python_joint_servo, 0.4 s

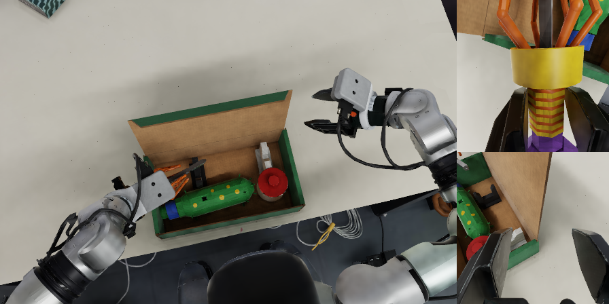R joints -65 -90 53 4 74 25 53, 320 -175 193, 41 72 -56, 84 -53 -6, 49. L joints -104 89 -83 -38 -61 64 -32, 252 162 127, 30 -18 -94, -93 -29 -24, 27. Camera 76 37 933, 27 -6 -96, -23 -97 0
right.servo_j([-1.141, -1.576, 0.929, 0.076, 1.289, 0.435, 0.930])
right.gripper.move(0.049)
left.servo_j([-1.813, 1.557, -1.453, -0.663, -1.063, 1.109, -0.554])
left.gripper.move(0.027)

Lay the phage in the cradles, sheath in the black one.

right.servo_j([-1.118, -1.548, 0.891, 0.117, 1.348, 0.443, 0.905])
right.gripper.move(0.050)
left.servo_j([-1.788, 1.054, -1.277, -0.478, -1.062, 1.211, -0.498])
left.gripper.move(0.000)
